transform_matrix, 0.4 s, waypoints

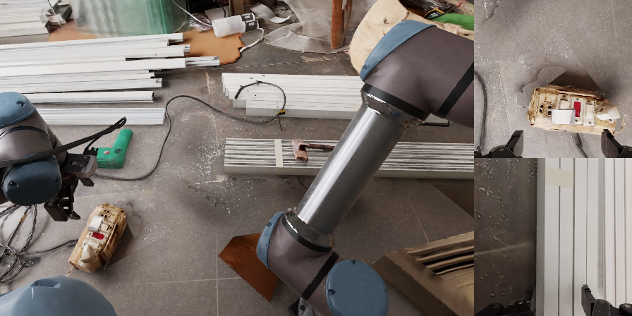R 363 -934 58, 28 -21 -94, 76 -56 34, 56. L 519 114 162, 0 -1 -100, -80 60 0, 87. Camera 5 0 819, 51 -33 -79, -55 -84 0
right matrix: 0.592 0.757 0.277 0.363 0.806 -0.555 -0.205 -0.934 -0.001 0.345 -0.939 0.058; gripper: 0.056
left matrix: -0.603 -0.798 -0.002 0.519 -0.798 0.603 -0.006 0.114 0.006 -0.002 -1.000 0.162; gripper: 0.087

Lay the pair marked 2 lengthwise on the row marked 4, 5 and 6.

right matrix: 0.591 0.758 0.278 0.362 0.807 -0.554 -0.204 -0.933 0.000 0.345 -0.939 0.037; gripper: 0.055
left matrix: -0.603 -0.798 -0.001 0.519 -0.798 0.603 -0.006 0.114 0.005 -0.003 -1.000 0.162
